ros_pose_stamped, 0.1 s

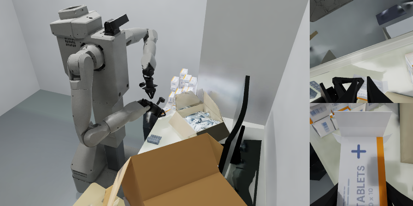R 373 145 64, 44 61 -66, 82 -58 1, 51. L 260 208 144, 16 -8 -98, 41 91 -1, 13. Camera 818 -1210 1134, -29 77 -56, 94 35 0
right_pose: {position: {x: 0.3734, y: 0.1446, z: 0.0638}, orientation: {x: -0.809, y: -0.421, z: -0.368, w: 0.184}}
right_gripper: {position: 0.0513}
left_pose: {position: {x: 0.2604, y: 0.2076, z: 0.1440}, orientation: {x: 0.208, y: 0.974, z: -0.025, w: 0.085}}
left_gripper: {position: 0.0129}

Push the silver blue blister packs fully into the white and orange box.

right_pose: {position: {x: 0.3816, y: 0.1688, z: 0.0505}, orientation: {x: -0.833, y: -0.395, z: -0.352, w: 0.164}}
right_gripper: {position: 0.0477}
left_pose: {position: {x: 0.2607, y: 0.2328, z: 0.1414}, orientation: {x: 0.189, y: 0.979, z: -0.019, w: 0.071}}
left_gripper: {position: 0.0124}
